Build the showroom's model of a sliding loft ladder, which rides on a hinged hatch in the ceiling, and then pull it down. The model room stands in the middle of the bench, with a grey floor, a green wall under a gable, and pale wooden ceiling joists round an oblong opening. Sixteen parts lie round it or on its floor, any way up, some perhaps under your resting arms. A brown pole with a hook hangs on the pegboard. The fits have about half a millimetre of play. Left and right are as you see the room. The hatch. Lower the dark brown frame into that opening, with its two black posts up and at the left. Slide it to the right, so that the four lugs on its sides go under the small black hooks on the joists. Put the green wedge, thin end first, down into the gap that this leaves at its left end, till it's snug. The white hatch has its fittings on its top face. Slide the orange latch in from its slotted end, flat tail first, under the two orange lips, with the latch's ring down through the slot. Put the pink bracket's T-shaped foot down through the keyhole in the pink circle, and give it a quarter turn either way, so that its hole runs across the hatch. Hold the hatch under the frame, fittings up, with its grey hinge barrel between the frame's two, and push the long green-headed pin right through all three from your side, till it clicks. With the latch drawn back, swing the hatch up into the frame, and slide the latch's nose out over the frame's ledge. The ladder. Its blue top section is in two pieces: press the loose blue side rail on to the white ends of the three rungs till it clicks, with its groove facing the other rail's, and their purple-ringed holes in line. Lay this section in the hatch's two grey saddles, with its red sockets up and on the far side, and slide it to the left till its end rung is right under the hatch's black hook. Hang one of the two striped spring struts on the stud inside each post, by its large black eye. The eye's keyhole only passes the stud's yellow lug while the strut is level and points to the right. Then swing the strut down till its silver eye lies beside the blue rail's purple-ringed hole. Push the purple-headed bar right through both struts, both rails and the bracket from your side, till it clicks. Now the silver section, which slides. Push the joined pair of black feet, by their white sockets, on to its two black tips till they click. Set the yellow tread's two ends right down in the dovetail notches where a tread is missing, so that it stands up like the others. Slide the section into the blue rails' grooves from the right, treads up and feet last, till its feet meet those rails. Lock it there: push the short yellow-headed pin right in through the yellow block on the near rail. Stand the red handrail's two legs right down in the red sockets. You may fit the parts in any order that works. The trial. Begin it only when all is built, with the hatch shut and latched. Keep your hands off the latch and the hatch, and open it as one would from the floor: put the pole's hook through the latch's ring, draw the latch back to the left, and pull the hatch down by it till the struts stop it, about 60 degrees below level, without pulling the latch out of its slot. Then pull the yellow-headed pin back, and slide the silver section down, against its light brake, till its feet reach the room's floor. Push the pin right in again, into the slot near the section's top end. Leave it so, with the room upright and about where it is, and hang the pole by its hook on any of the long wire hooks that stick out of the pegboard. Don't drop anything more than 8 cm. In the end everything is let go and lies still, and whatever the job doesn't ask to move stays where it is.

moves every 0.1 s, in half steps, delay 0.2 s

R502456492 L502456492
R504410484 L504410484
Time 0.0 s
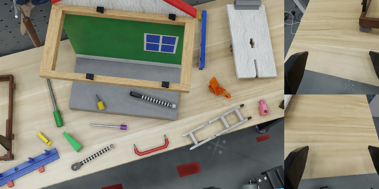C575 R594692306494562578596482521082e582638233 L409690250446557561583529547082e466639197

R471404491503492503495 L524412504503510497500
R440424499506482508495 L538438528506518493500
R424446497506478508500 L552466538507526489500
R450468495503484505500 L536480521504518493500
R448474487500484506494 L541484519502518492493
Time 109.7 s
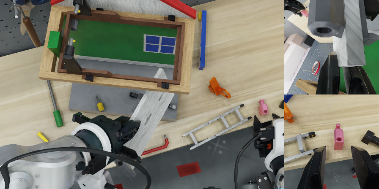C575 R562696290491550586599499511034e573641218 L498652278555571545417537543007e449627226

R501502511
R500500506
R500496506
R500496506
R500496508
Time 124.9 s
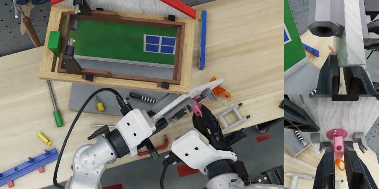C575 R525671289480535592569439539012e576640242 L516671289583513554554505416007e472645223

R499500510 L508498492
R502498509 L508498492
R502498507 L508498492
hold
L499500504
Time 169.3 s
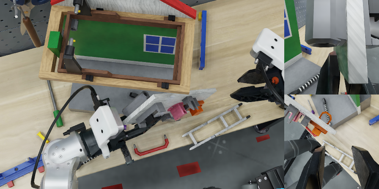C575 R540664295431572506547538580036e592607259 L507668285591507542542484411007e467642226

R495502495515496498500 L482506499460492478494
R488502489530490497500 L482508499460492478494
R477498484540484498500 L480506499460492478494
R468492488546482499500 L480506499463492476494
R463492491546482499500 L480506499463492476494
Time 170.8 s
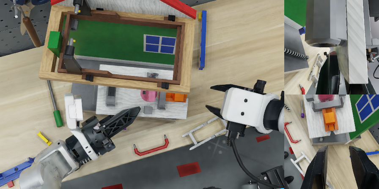C575 R528665291429558540522464591029e594613253 L498668288582498557520407468007e464641227

R475500475542482496495 L478494505464492472494
R477498478544482497500 L477492511464490470494
R475496477544482497500 L478492515464490470494
R477498478545484495500 L481496510476492480494
R481500479543486494500 L489500501488496491494
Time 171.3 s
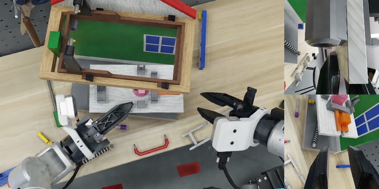C575 R523664289426544550512435575024e593617252 L495667290578497562501400495007e464640229

R481500479544486497500 L493502496
R481502479544484497500 L495502497
R479504478544484497500 L495500497
R476506480542484496500 L494500499
R476506481544482499500 L496500499
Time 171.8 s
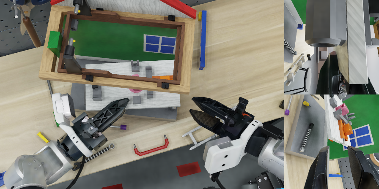C575 R520663287422529556504413550024e591622250 L494667291577498564497400500007e464639230

R474508481544482499500 L496500499
R474510481542480498500
R474510479535482499500
R480510482527484499500
R478510482523484500500
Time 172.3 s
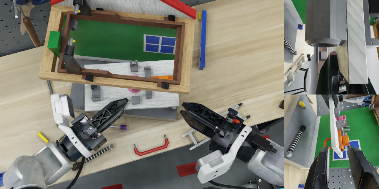C575 R516664287418514555499403523024e587628250 L494667291577497564496400500007e463639230

R478508482523484500500
R476508481522484502500
R478508480518486501500
R484506481510488501500
R488504482504492499500
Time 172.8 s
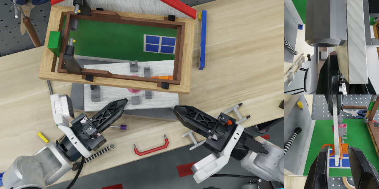C575 R513666286413503550497400502024e583631252 L493667291577498564497400500007e463639230

R490502483502494500500
R489500485500494502500
R489500485500494502500
R490500483500494502500
R491500487
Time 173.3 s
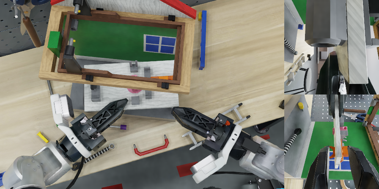C575 R512667286412503548497400500024e582632252 L493667291577498564497400500007e463639230

R494498492
R497498495
hold
hold
hold
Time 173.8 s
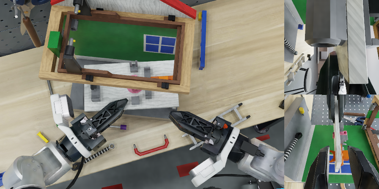C575 R511667284412502547497400500024e581632252 L493667291577498564497400500007e463639230

hold
R484500504499500498500
R467498506
R460500512499498498495
R466502514499500498495
R476506514
R489508510
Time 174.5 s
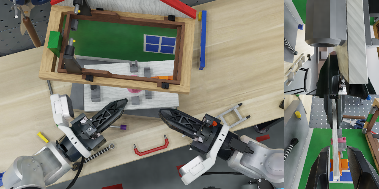C575 R505666286411503545497400500020e579633253 L493667291577498564497400500007e463639230

R491504512
R489504512
R484502513
R484504513
R486504513
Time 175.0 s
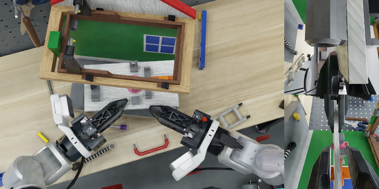C575 R502666287411504545496400500020e576634255 L493667291577498564497400500007e463639230

R489504510
R494502507
R499500506
R499500506
R499500506
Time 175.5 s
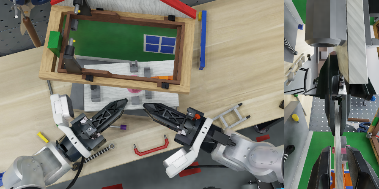C575 R500667288411504545496400500020e574635255 L493667291577498564497400500007e463639230

R499500506
R499500504
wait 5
R500498500
hold
hold
hold
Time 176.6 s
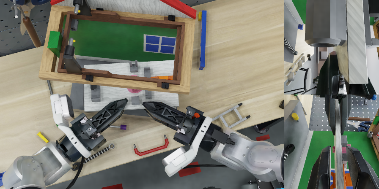C575 R500667289411504546496400501020e574635256 L493667291577498564497400500007e463639230

hold
hold
hold
R502500500500500500480
R502500500500500500480
R500500500500500500493
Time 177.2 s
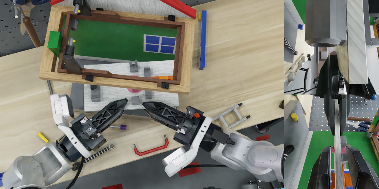C575 R500666289411504546496400501007e574635256 L493667291577498564497400500007e463639230

R500502500500500500494
R500502500500500500494
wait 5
L500502500500500500514
L500500500500500500509
L500502500500500500506
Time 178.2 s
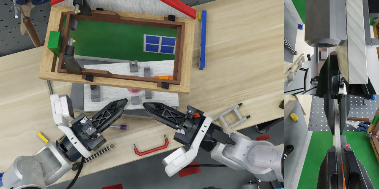C575 R500666289411504546496400501007e574635256 L493667291577497564496400500009e463639230

hold
hold
hold
hold
hold
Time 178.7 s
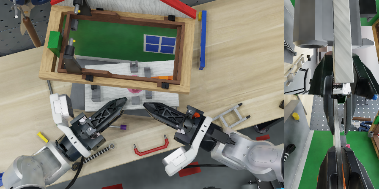C575 R500667289411505546495400501007e574635256 L493666291577497564496400500016e463639230

hold
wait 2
L483500485
L470502474
L463502466
L477500478
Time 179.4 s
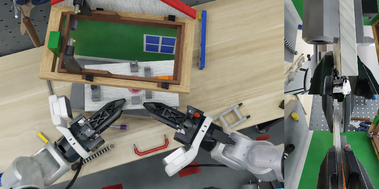C575 R500667289411504546496400501007e574635256 L491667289576497564497400500016e463639229

L482500481
L482500483
L480502482
L482502483
L484504483
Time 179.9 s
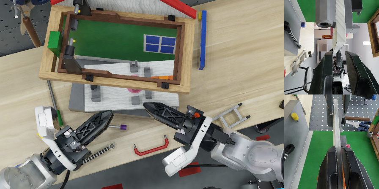C575 R500667289411504546496400501007e574635256 L486666285577496564496400499016e460638227

L483504485
L483504485
L483506485
L488504489
L491504494
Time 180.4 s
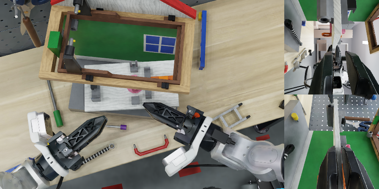C575 R500667289411504546496400501007e574635256 L483666282577496564496400499016e459637226

L493504496
L495504497
L494504499
L494502499
L496502499
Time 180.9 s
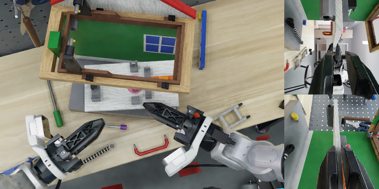C575 R500667289411504546496400501007e574635256 L483667282577497564496400500016e458637225

hold
hold
R497478505500504515494
R494454509501510529494
R495440513502514542494 L489510503500492515500
R497436518503518544494 L476520506503484530500
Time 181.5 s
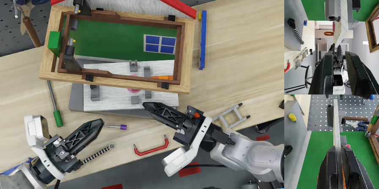C575 R499665289412500547500400501007e573635255 L482667282577497564496400500016e458637225

R505440520503518544494 L469518515507480539500
R512444519502520542494 L470512521508480541500
R510466517502514525494 L470510521508482541500
R505484512499508510494 L472508520510484544500
R502496507 L475508518510484544500
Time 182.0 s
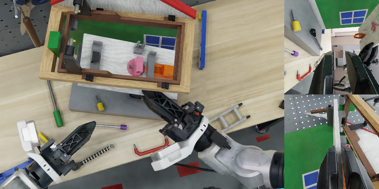C575 R499652292423472557532405497007e570638253 L478673282568515571520402501016e458638218

R501498504 L478508515509484546500
L480508513507486545500
L480506513507486545500
L480506513505486545500
L480508513505484545500
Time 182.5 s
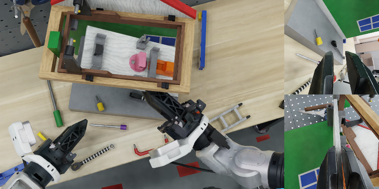C575 R500651293425470559534406497007e570639252 L472677284550535579555416502016e460639210

L476508513505484545500
L477508511503484544500
L475510510501482544500
L477512509501482544500
L475514508501482546500
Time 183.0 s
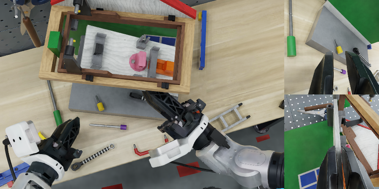C575 R500651293425470559534406497007e570639252 L467680285529547583576436509016e463640206

L476514506499484545500
L476514506497484545500
L478514505498484541500
L486508505499490529500
L488506505499492527500
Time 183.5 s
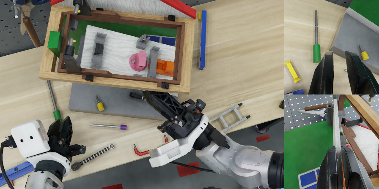C575 R500651293425470559534406497007e570639252 L461684286502554584591464521016e467642205

L489510503497492526500
L491510504499492529500
L495506503499494520500
L497506503500494525500
L495508505498494531500
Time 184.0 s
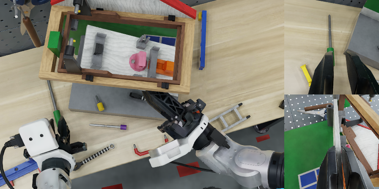C575 R500651293425470559534406497007e570639252 L457687287485554583595484528016e469644206

L499506506499496529500
L501502504500498516500
L505500503500500506500
L508498502
L508498502
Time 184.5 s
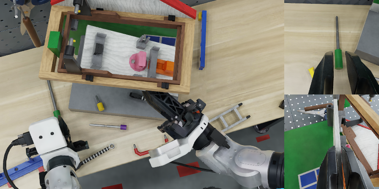C575 R500651293425470559534406497007e570639252 L455688288473552581595500531016e471645208

L508498502
L506498501
L504498501
hold
hold
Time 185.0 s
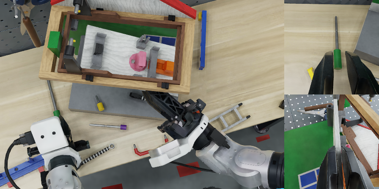C575 R500651293425470559534406497007e570639252 L456688288473552581595501531016e472645209

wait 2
L496510517
L490518532
L484530539
L482534537
L481534532
L485530527
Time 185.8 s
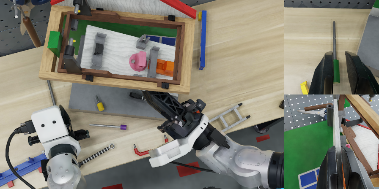C575 R500651293425470559534406497007e570639252 L455690294474550582595500530016e472645215

L486526521
L491518512
L491516510
L493512511
L492510515
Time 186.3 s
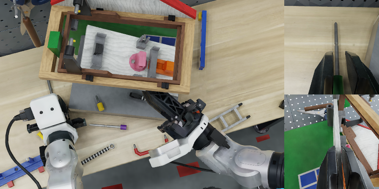C575 R500651293425470559534406497007e570639252 L453695300473551582595501531016e473645225

L493510513
L495510513
L495512513500500498500
L496510509
L496508501
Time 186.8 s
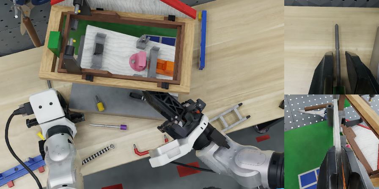C575 R500651293425470559534406497007e570639252 L452697304473551582595500531016e473643231

L497504497
hold
hold
L500500502498502500484
L500500502498502500484
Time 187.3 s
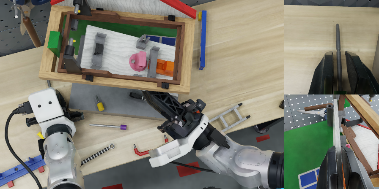C575 R500651293425470559534406497007e570639252 L451698304473551582595500531016e474642234

hold
hold
hold
hold
hold
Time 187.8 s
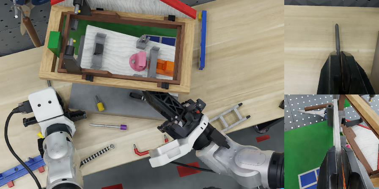C575 R500651293425470559534406497007e570639252 L451698304474551582595500530006e473642233

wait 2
L501486496
L501470494
L505456495
L507446504
L521422483507510487495
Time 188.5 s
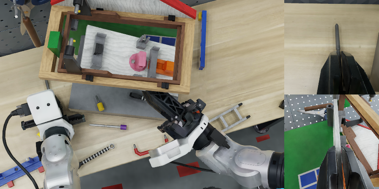C575 R500651293425470559534406497007e570639252 L451695302474553581595501530006e471643226

L532406456506518475496
L544380449507524465496
L552364458508524461496
L548360457507524463495
L543364451505524462495
